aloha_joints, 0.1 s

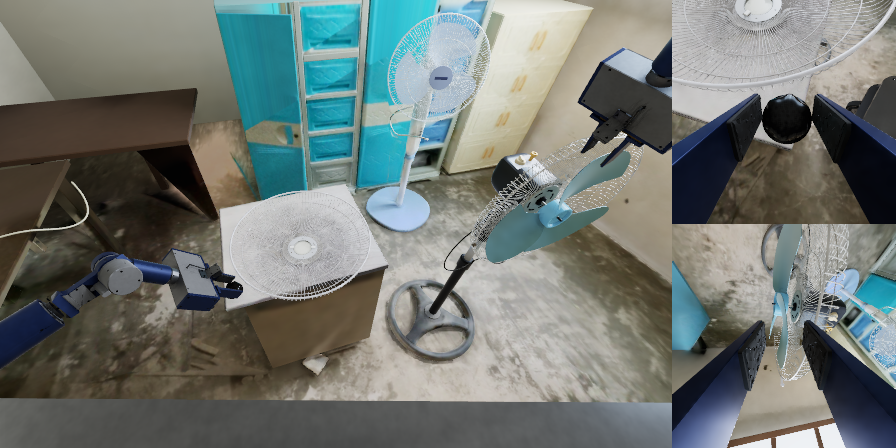R joints -12 53 62 -75 33 122 -115, 610 -515 465, 30 -28 -91, 87 47 15, 35. L joints -99 -57 126 -100 -47 54 25, 541 284 73, 34 -50 -80, -83 -56 0, 48. Torso joints 506. Base. Camera 117 0 780, 68 0 -73, 0 -100 1
[-1.733, -0.998, 2.199, -1.748, -0.816, 0.941, 0.442, 0.56, -0.206, 0.921, 1.077, -1.312, 0.571, 2.133, -2.004, 0.40, 0.506, 0.000, 0.000, 0.000]

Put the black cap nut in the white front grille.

[-1.747, -0.998, 2.199, -1.829, -0.759, 0.998, 0.325, 0.05, -0.206, 0.921, 1.077, -1.312, 0.571, 2.133, -2.004, 0.39, 0.506, 0.000, 0.000, 0.001]
